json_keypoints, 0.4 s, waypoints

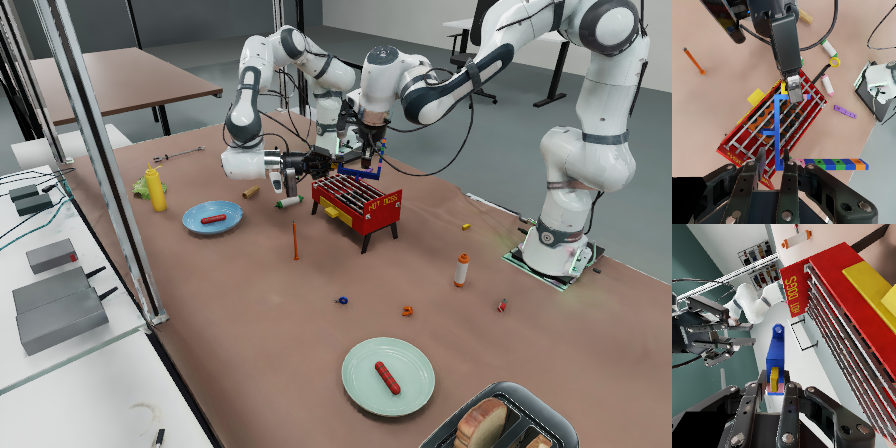R 362 -17 246, -83 56 -1, -21 -32 -92, 22. L 341 83 279, -20 -33 -92, -71 -60 37, 22. Camera 1126 908 806, -53 -65 -55, -78 63 0
{"right": {"points": [461.3, -84.3, 246.6, 366.6, -10.0, 265.3, 357.6, -23.7, 226.3]}, "left": {"points": [365.2, 123.0, 389.1, 325.8, 70.7, 286.4, 355.6, 96.0, 270.7]}}

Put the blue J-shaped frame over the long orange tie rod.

{"right": {"points": [478.3, -85.9, 289.0, 381.7, -17.3, 267.3, 377.3, -31.1, 252.9]}, "left": {"points": [476.7, 135.4, 386.4, 410.3, 65.1, 312.4, 430.8, 88.0, 284.1]}}
